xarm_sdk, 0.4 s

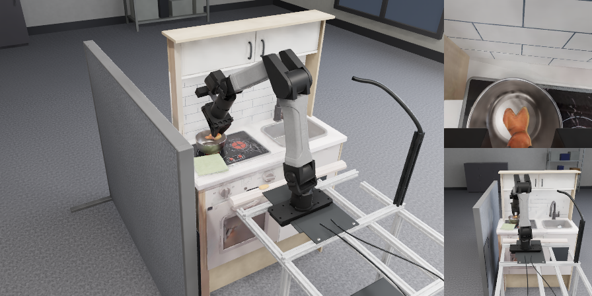R 406 65 70, 52 7 -85, 11 -99 -1, 17. Camera -691 665 801, 74 -42 -53, -49 -87 1
arm.set_servo_cartesian([406.4, 65.4, 69.8, -179.2, -31.5, 6.1])
arm.set_gripper_position(195)

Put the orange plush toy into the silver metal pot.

arm.set_servo_cartesian([428.4, 70.9, 44.3, -180.2, -32.7, 6.7])
arm.set_gripper_position(122)
